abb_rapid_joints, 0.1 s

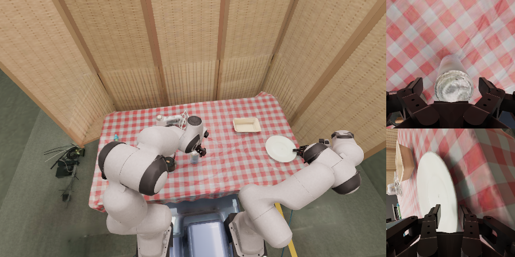R joints -63 55 3 -83 40 96 -100, 423 -663 29, 35 75 -56, -25 -50 -83, 30. L joints 0 4 -30 -143 4 146 -43, 402 13 128, 0 0 -100, -58 -82 0, 85. Camera -144 36 1212, 55 -2 -83, -4 -100 -1
T_ROB_R: MoveAbsJ [-62.9,54.9,3.0,-82.8,40.4,96.0,-99.6], vmax, fine, tool0;
T_ROB_R: g_MoveTo 30.3;
T_ROB_L: MoveAbsJ [0.1,3.9,-30.2,-143.4,3.8,146.5,-43.1], vmax, fine, tool0;
T_ROB_L: g_MoveTo 84.9;

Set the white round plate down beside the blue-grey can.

T_ROB_R: MoveAbsJ [-63.0,53.9,3.7,-84.7,40.5,96.9,-100.6], vmax, fine, tool0;
T_ROB_R: g_MoveTo 30.4;
T_ROB_L: MoveAbsJ [0.3,4.2,-30.3,-143.3,4.1,146.8,-43.2], vmax, fine, tool0;
